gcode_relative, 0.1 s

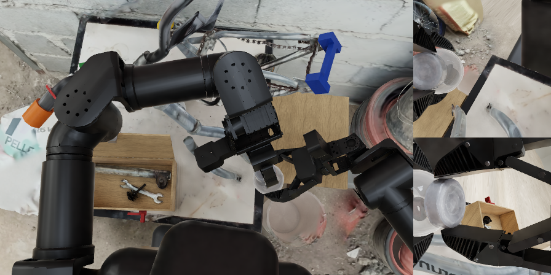R 244 -119 185, -35 82 -46, 92 20 -34, 76. L 264 -120 238, -27 -31 -91, 86 36 -37, 52. Camera 155 13 1051, 22 2 -98, 9 -100 0

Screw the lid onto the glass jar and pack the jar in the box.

T1 G91 G1 X0.0 Y0.0 Z0.0 A0.0 B0.0 C0.0 S34.0
T2 G91 G1 X-0.3 Y-0.1 Z-0.4 A0.0 B0.0 C0.0 S10.0
